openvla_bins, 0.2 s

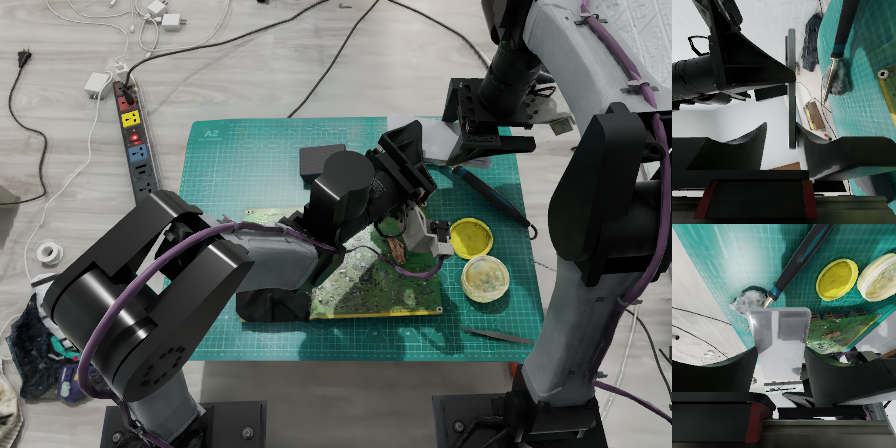R 178 -127 707, -4 45 89, 0 89 -45, 72. L 108 -121 678, 74 -52 43, -23 41 89, 45. Camera 721, -2 -42 -91

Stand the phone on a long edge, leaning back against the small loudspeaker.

128 128 128 128 128 128 92 130 127 130 127 128 128 130
